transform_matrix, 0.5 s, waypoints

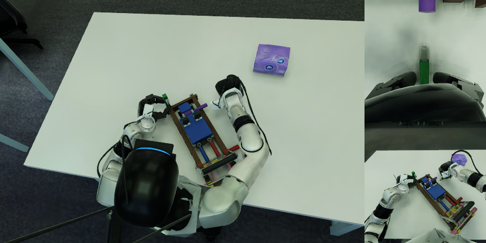R 432 -104 17, 0 1 -100, 79 62 0, 23, tips -28 71 128, -28 102 123, -56 44 53. L 361 109 62, 64 -72 -26, 75 66 -1, 23, tips 23 67 122, 28 101 123, 53 40 49. Camera -98 -164 902, 42 21 -88, 20 -97 -14
right matrix: -0.615 0.788 -0.004 0.432 0.788 0.615 0.013 -0.104 0.013 0.005 -1.000 0.017; gripper: 0.023; thumb: -0.028 0.071 0.128; index: -0.028 0.102 0.123; middle: -0.056 0.044 0.053
left matrix: -0.180 0.748 0.638 0.361 0.188 0.663 -0.725 0.109 -0.966 -0.011 -0.260 0.062; gripper: 0.023; thumb: 0.023 0.067 0.122; index: 0.028 0.101 0.123; middle: 0.053 0.040 0.049

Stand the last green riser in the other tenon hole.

right matrix: -0.621 0.784 -0.011 0.431 0.784 0.621 -0.002 -0.106 0.005 -0.010 -1.000 0.007; gripper: 0.000; thumb: -0.027 0.075 0.127; index: -0.027 0.099 0.122
left gripper: 0.029
